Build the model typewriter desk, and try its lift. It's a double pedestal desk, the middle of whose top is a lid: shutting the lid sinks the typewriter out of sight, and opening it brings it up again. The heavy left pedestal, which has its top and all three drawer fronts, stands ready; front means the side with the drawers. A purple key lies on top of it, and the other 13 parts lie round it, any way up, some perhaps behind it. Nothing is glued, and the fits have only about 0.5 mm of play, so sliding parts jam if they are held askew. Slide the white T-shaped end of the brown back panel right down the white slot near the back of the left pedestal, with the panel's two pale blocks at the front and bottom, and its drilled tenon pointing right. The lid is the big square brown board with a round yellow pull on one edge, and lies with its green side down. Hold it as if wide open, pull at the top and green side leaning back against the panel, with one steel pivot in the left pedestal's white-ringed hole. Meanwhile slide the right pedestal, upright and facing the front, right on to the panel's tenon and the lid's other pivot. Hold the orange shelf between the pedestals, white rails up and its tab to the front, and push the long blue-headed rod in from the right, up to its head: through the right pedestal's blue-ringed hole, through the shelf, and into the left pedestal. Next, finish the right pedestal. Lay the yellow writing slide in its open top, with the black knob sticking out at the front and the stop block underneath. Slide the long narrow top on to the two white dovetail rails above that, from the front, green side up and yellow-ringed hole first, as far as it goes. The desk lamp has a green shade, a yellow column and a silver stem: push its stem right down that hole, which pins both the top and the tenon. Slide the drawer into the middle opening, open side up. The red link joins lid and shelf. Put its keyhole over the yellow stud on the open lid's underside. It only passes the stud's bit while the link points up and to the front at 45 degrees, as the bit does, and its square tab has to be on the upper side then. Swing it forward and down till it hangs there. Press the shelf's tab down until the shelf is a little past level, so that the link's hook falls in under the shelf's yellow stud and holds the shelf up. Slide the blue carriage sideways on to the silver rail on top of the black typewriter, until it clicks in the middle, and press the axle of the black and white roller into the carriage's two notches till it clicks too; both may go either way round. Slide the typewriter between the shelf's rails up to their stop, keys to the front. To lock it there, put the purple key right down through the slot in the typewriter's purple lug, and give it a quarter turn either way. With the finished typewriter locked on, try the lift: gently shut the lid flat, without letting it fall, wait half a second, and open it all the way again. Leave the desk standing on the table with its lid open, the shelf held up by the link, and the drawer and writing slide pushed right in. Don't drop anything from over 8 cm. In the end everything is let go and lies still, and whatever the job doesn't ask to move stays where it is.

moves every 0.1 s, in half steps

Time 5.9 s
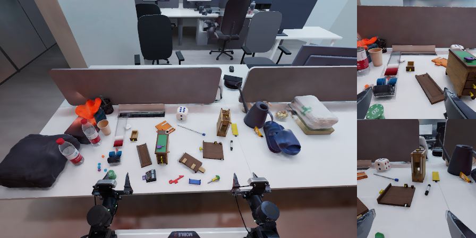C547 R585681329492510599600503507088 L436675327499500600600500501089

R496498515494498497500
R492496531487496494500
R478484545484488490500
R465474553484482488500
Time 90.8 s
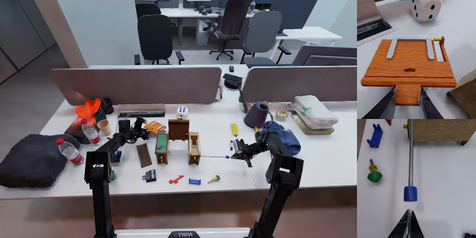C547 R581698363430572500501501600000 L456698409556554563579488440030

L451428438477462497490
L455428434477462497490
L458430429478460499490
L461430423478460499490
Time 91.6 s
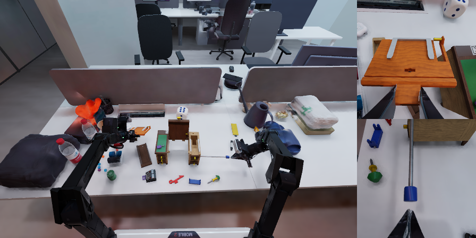C547 R581698363430572500501501600000 L442672379526573564597477487030

L492438394478464501490
L503448407482470502490
L507458422488478502490
L511464432490482503490
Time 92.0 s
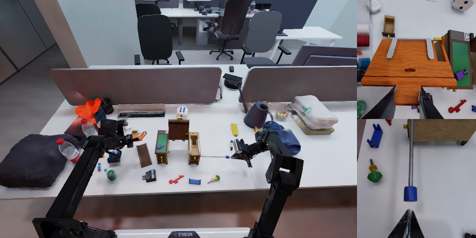C547 R581698363430572500501501600000 L444663362516580558598478504030

L506476457494486503490
L514478458496490503490
L523478450495492505490
L534474439495494505490
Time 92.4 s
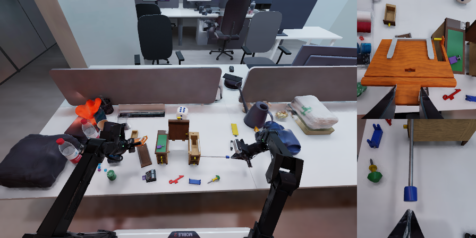C547 R581698363430572500501501600000 L448660353513582556598480508030

L519482459497494505490
L523488464499498504490
L537492463499502506490
L554492452499504506490
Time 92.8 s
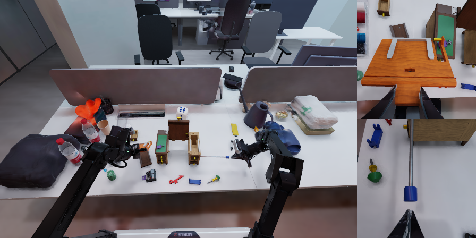C547 R581698363430572500501501600000 L457657343512584552598483505030

L532496469499500506490
L533502475499500506490
L545504476501504508490
L562508469501508508490
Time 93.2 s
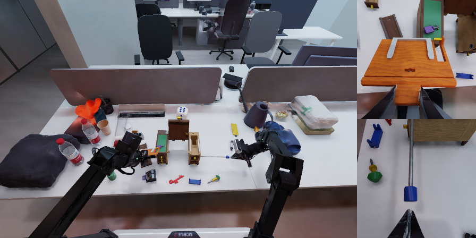C547 R581698363430572500501501600000 L466658336513586550599486499030

L538506483503504506490
L537510491505500505490
L549514491507502507490
L567518491507504507490
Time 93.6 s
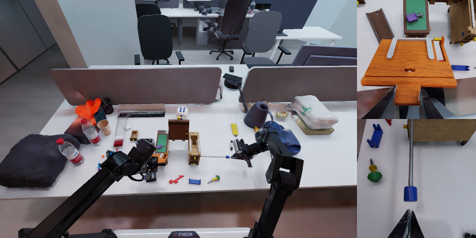C547 R581698363430572500501501600000 L477661332513586549599490493030

L544512498507500505490
L543514504509496505490
L551518507511496507490
L567526505511498507490
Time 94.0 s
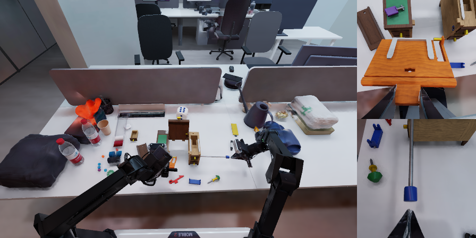C547 R581698363430572500501501600000 L487666330511586550599494489030

L544516508510496503490
L540518515512492502490
L547524520515488504490
L557532518515488504490
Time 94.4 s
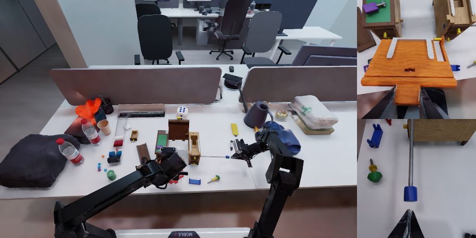C547 R581698363430572500501501600000 L497672330508584554599497490030

L539518517512490502490
L525514523514488502490
L520514526514488502490
L522514525512488500490
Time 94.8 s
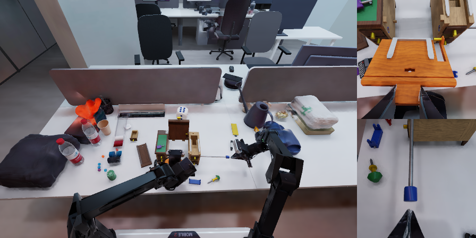C547 R581698363430572500501501600000 L503677332505582557600498494030

L515510520510490501490
L510504517510490501490
L504500518510492501490
L501502520510494501490
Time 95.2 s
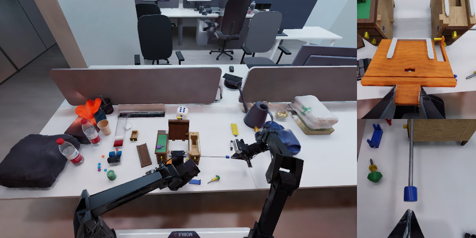C547 R581698363430572500501501600000 L505680334503581558600498496030

L499502520508496501490
L495506521508496501490
L497506519508496501490
L498502514506496501490
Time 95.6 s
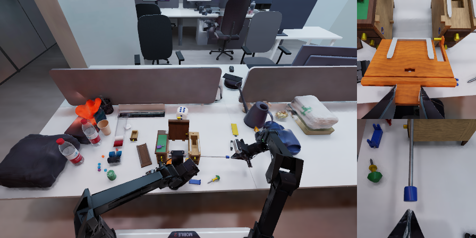C547 R581698363430572500501501600000 L505682336503581559600498497030

L498496512506496501490
L495494511506496503490
L497492510506498501490
L497492510506498501490
L497492510506496501490
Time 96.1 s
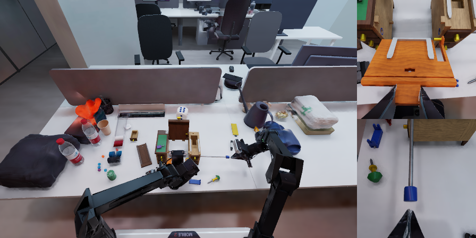C547 R581698363430572500501501600000 L505682336503581559600498497030

L497492508506496501490
L497496505
L500498502
hold
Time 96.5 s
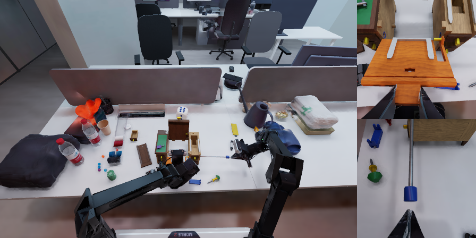C547 R581698363430572500501501600000 L505681337502579561600499498030

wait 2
L501502504
L499504510
L500504512
L499504508
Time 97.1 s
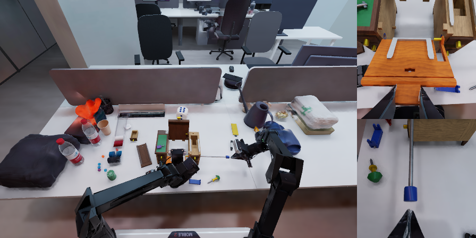C547 R581698363430572500501501600000 L505682338502579561600499499030

hold
hold
hold
hold
hold
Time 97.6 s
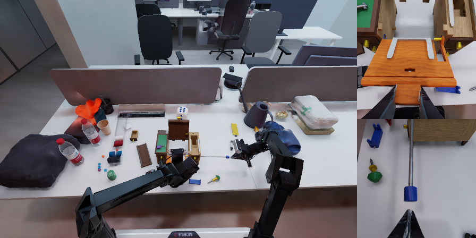C547 R581698363430572500501501600000 L505682339502579561600499499030

L503504504
L501506508
L502508512
L502508512
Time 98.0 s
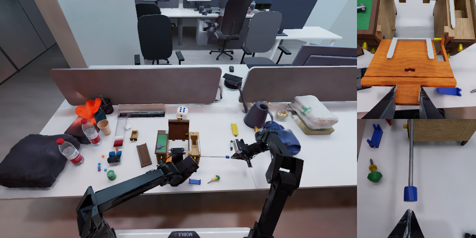C547 R581698363430572500501501600000 L505683341502579561600499499030

L502508512
L502508512
L503506506
L502502502
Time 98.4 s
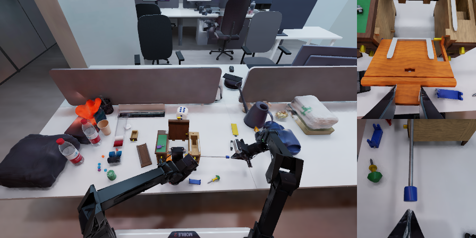C547 R581698363430572500501501600000 L505684342501579561600499499030

hold
hold
L502508514
L500518530
L501522540500500500490
